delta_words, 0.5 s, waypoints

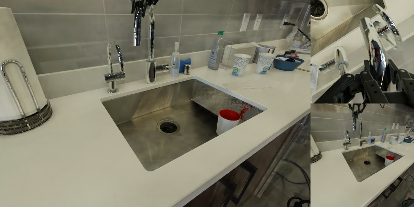R -54 6 586, -24 93 27, -97 -22 -8, 28. Camera 329, 1 52 86, 100 -2 0

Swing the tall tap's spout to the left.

R left 2 down 4 near 6 ccw 1 open 29
